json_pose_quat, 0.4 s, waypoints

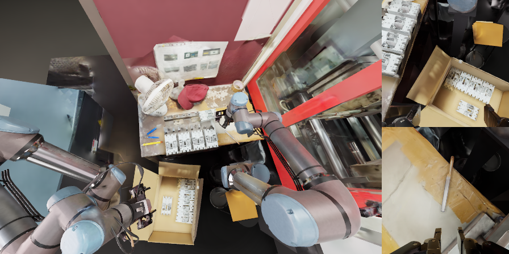R 338 -368 122, -7 -9 -99, -70 71 -1, 25. L -8 131 292, 6 -35 -93, -98 -18 0, 88. Camera 76 -3 974, 31 -14 -94, -17 -98 8
{"right": {"position": [0.338, -0.368, 0.122], "rotation": [0.051, 0.380, -0.923, 0.028], "gripper": 0.025}, "left": {"position": [-0.008, 0.131, 0.292], "rotation": [0.117, 0.755, -0.629, 0.140], "gripper": 0.088}}

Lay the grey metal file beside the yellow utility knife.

{"right": {"position": [0.278, -0.428, 0.090], "rotation": [0.064, 0.304, -0.950, 0.026], "gripper": 0.024}}
